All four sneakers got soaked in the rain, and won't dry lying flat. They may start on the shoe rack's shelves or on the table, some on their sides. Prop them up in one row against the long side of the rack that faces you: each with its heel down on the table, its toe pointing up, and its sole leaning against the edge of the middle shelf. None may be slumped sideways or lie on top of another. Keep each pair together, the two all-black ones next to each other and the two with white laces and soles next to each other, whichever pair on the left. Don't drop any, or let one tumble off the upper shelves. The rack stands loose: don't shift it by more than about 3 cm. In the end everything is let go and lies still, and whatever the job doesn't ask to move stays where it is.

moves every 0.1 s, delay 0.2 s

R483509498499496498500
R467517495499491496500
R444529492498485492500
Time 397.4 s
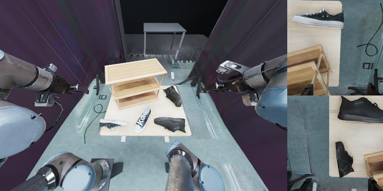C552 R591585323499588547400501497088 L409589322499589545400500498088

R426538489497481490500
R413545487497477488500
R406549485497475487500
R402551484497474486500
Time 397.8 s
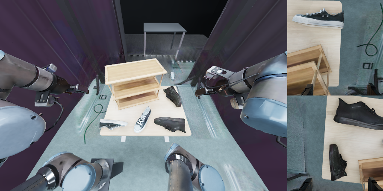C552 R577592322499589545402507484088 L409589322499589545400500498088

R400552483497474486500
R400552483497474486500
R399552483496474486500
R399552483496474486500
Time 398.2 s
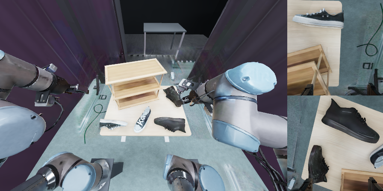C552 R554604318500590543409517463088 L409589322499589545400500498088

R399553483496474486500
R398553483496474486500
R398553483497473486500
R398553483497473486500
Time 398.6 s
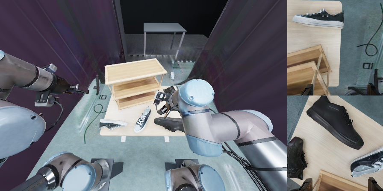C552 R529617315501592539421525444088 L409589322499589545400500498088

R398553483497473487500
R398552483497473487500
R398553484497474487500
R398553484496474486500
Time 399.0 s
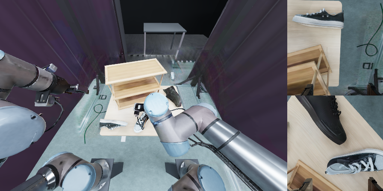C552 R505630311503593537440531427088 L409589322499589545400500498088

R398553484496474486500
R398553484496474486500
R399553484497474487500
R406549485497475488500
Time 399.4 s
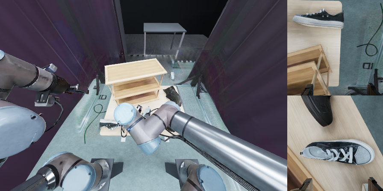C552 R481642307506594535461534415088 L409589322499589545400500498088

R413546486497477489500
R427538488498481490500
R439532490498484492500
R459522493499489494500
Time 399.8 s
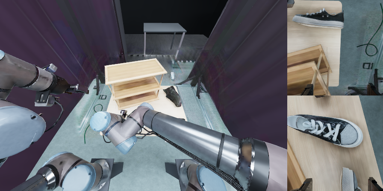C552 R459654304509594534482535408088 L409589322499589545400500498088

R474514495499493496500
R486508497499496498500
R493504499
R496502499
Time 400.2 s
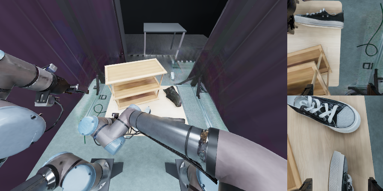C552 R449659302510594534492534406088 L409589322499589545400500498088

R497501500
hold
hold
hold
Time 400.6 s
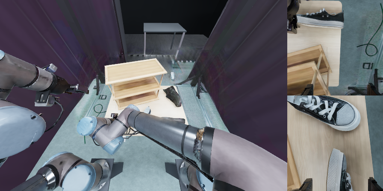C552 R448659302510594533493534406088 L409589322499589545400500498088

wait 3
R501513506499499500500
R502525511497497500500
R503539516497496500500
R504548518496496499500
R505548517497497499500
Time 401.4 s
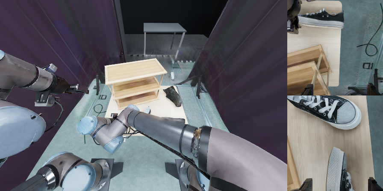C552 R448663304509594532494533406088 L409589322499589545400500498088

R505545515498498500500
R505539513
R504533511
R503524507499500500460
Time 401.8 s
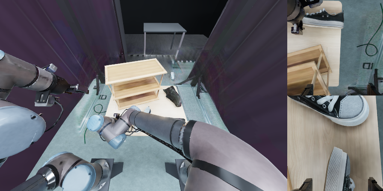C552 R449674308509595530497531405088 L409589322499589545400500498088

R502516505500500500460
R502509503500500500460
R502505501
R502503501500500500460
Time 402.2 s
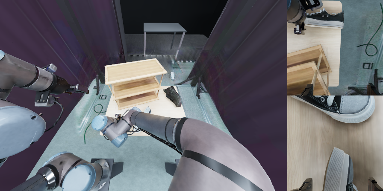C552 R449679310509595530497530405076 L409589322499589545400500498088

R501502500500500499460
R501501500500500499460
R502500500500500499460
R502500500500500499460
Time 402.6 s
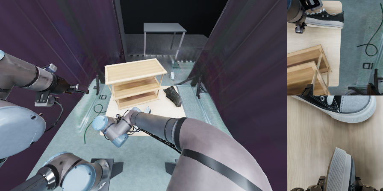C552 R449679310508595530497531405049 L409589322499589545400500498088

hold
hold
hold
hold
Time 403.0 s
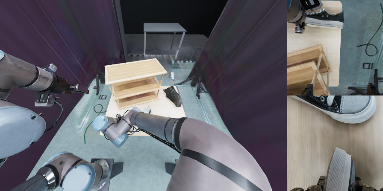C552 R450679310509595530497531405049 L409589322499589545400500498088

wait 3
R498483499498502502490
R497467498496503503490
R491462493486510508490
R485461490478516512490
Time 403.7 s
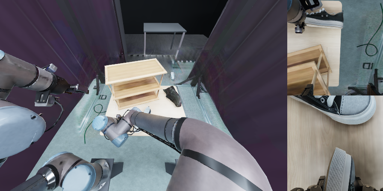C552 R450678309510595529497529404049 L409589322499589545400500498088

R480468486470522516490
R477475484465526518490
R475479483462528520490
R474482483461529521490
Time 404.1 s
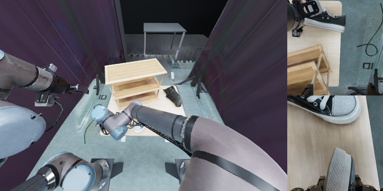C552 R447671306503600509482510402049 L409589322499589545400500498088

R473484483461529521490
R473485484460529521490
R473487484460529521490
R473487485460529521490
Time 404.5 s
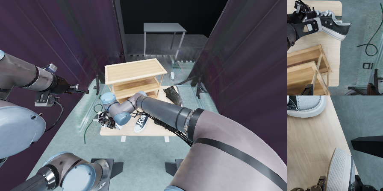C552 R441667302485596478460474412049 L409589322499589545400500498088

R473489485460529520490
R474491485461529520490
R476498487463526518490
R478504488466524517490
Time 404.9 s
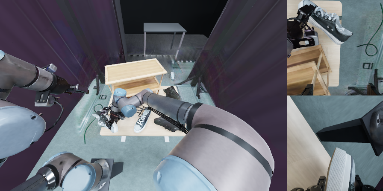C552 R435665298461580455449440438049 L409589322499589545400500498088

R484516492475518513490
R489525495482513510490
R493528497490508506490
R496529499494505503490
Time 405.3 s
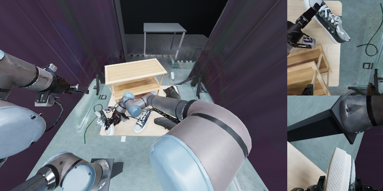C552 R430667295443561445449421465049 L409589322499589545400500498088

R498521499497502502539
R499514500499501501539
R499508500500501501539
R499504500500501501539
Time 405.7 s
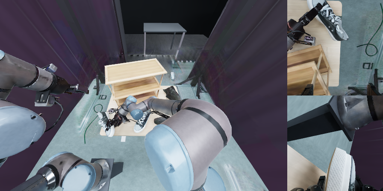C552 R429673294439557444450418471049 L409589322499589545400500498088

R499501500500500501536
R499501500500500500519
hold
hold
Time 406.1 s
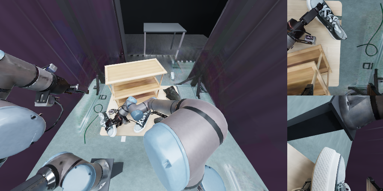C552 R429674294439557445450418471088 L409589322499589545400500498088

hold
hold
R510497509
R519496517
R529494526
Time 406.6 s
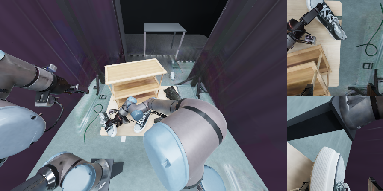C552 R429674294439557445450418471088 L409589322499589545400500498088

R535492533
R541491537502501500500
R544490541503501500500
R534487534514504496500
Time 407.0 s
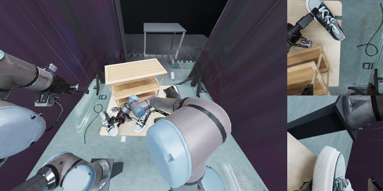C552 R436673301439557445450418471088 L409589322499589545400500498088

R522484526525507492500
R505484516535508488500
R490485508541509485500
R478485503545509484500
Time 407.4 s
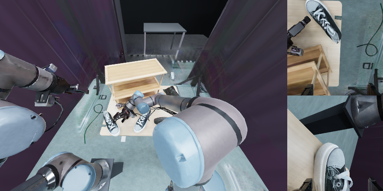C552 R443671308440566455446425462088 L409589322499589545400500498088

R471485501547509483500
R467484500548509483500
R466484500548509483500
R467484499545508485500
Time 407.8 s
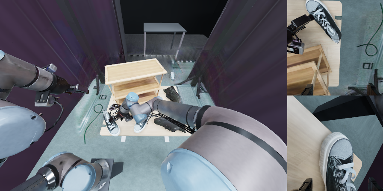C552 R438668309450586487434452442088 L409589322499589545400500498088

R470484499541507486500
R474485499534506489500
R478489499528505490500
R485492499519503494500
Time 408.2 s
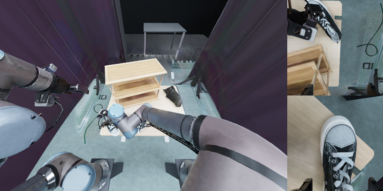C552 R430665309462590522426485435088 L409589322499589545400500498088

R491495499512502496500
R495497500507501498500
R498499500504500499500
hold
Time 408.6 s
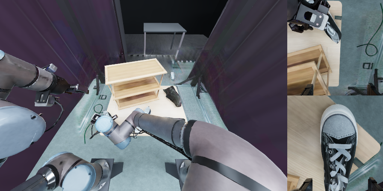C552 R427663309467587537424499436088 L409589322499589545400500498088

hold
hold
hold
hold
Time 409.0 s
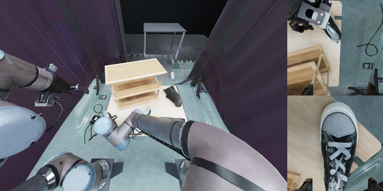C552 R426663309468586539424500436088 L409589322499589545400500498088

hold
R498514503
R496527507499499500500
R492539512
R488546517
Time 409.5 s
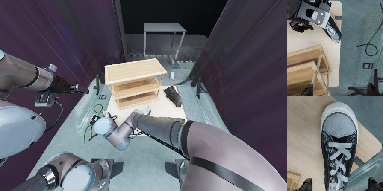C552 R426665309468586539424501435088 L409589322499589545400500498088

R487544518
R486540518
R487533516
R489528514
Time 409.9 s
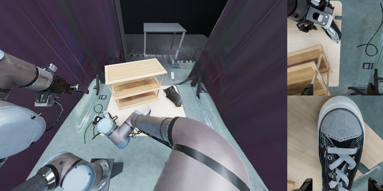C552 R424676313468587538424500435088 L409589322499589545400500498088

R492519510500500500460
R494512507500500500460
R496506504500500500460
R498503503
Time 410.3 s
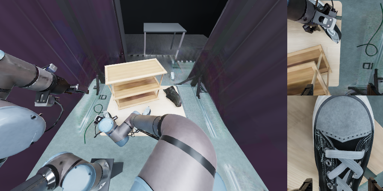C552 R422682315468587538424500435088 L409589322499589545400500498088

R498501502500500500460
R499500502500500500460
R499500502500500500460
R501484501501497498460
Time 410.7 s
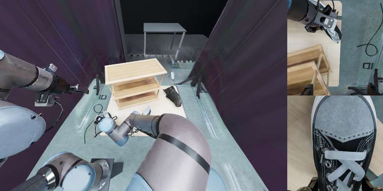C552 R421683316468587538424500434071 L409589322499589545400500498088

R503467501502494496490
R511459501506480489490
R517453503510468483490
R523458503513458477490
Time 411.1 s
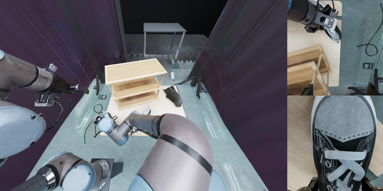C552 R422679315469587537427503432071 L409589322499589545400500498088

R527464503515451473490
R530469503517448471490
R531473503517446470490
R532474503517445469490
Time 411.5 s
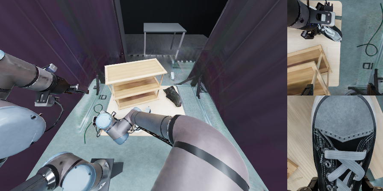C552 R427670316473589536458523412071 L409589322499589545400500498088

R532475503517444469490
R532476503518444469490
R531476503518444469490
R531477503518444469490
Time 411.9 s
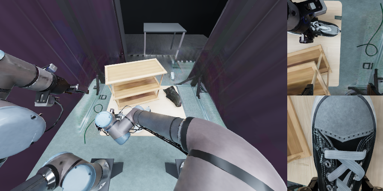C552 R435664317479590538510541409071 L409589322499589545400500498088

R531477503518445469490
R531478504518445468490
R531478504518445468490
R531478505518445468490
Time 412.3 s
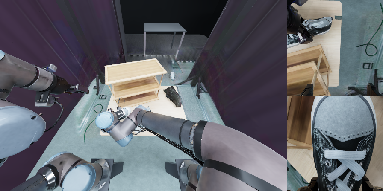C552 R442659317483589542559544432071 L409589322499589545400500498088

R531478505518445469490
R530479506517445469490
R529480507517446470490
R525487512516450472490
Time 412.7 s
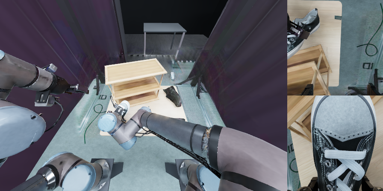C552 R449655318485586548592530474071 L409589322499589545400500498088

R521493517515454474490
R513502523512465480490
R506509527509475486490
R501509522505485492490
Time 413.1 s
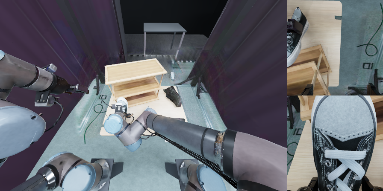C552 R455652321484583553598508517071 L409589322499589545400500498088

R500509516503492495490
R499505510501496498490
R499501506
R499499504
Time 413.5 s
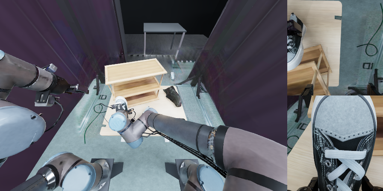C552 R456655325483582554596500529071 L409589322499589545400500498088

R499498503
R499498502
R499498501
hold
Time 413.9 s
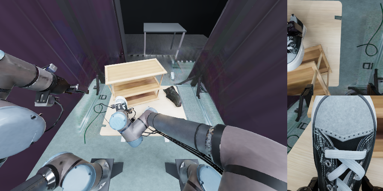C552 R456655326483582554595500530071 L409589322499589545400500498088

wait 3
R499505505
R497511511
R495516517
R493519521
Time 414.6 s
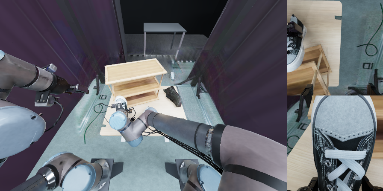C552 R455655327483582554595500530071 L409589322499589545400500498088

R493518521
R494516520
R496512514500500500517
R497509509500500500517
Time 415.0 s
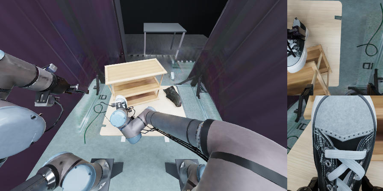C552 R454659332483582554595500530071 L409589322499589545400500498088

R499505505500500500517
R499503503500500500517
R500502502500500500516
R500502501
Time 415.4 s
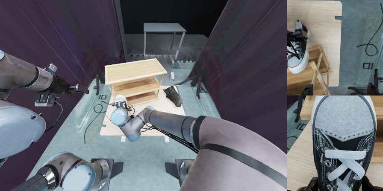C552 R453661334483582554595500530087 L409589322499589545400500498088

hold
hold
hold
hold
